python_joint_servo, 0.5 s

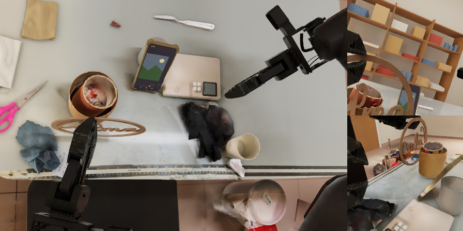R joints -47 -43 62 -68 -36 68 84, 314 -204 151, -44 74 -51, 26 -44 -86, 30. L joints 43 42 -38 -118 -57 22 47, 241 134 211, 96 -27 0, -8 -31 -95, 11. Camera 150 200 866, 15 -34 -93, -5 -94 33
right.servo_j([-0.817, -0.756, 1.088, -1.188, -0.632, 1.191, 1.465])
right.gripper.move(0.030)
left.servo_j([0.751, 0.735, -0.656, -2.067, -0.988, 0.385, 0.813])
left.gripper.move(0.011)

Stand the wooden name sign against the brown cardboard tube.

right.servo_j([-0.817, -0.757, 1.089, -1.188, -0.633, 1.191, 1.464])
right.gripper.move(0.032)
left.servo_j([0.747, 0.733, -0.642, -2.064, -0.973, 0.401, 0.798])
left.gripper.move(0.000)
